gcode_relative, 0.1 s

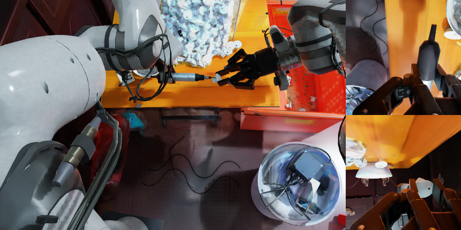R 506 -19 83, -25 87 -42, -97 -25 4, 29. L 490 135 92, 2 -17 -99, 99 12 0, 28. Camera 73 -1 810, 37 14 -92, 16 -98 -9

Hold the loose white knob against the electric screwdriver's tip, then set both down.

T1 G91 G1 X9.6 Y-14.1 Z-1.2 A-6.6 B-0.9 C0.1 S0.0
T2 G91 G1 X-5.5 Y21.5 Z-1.0 A0.4 B0.1 C-0.1 S0.0
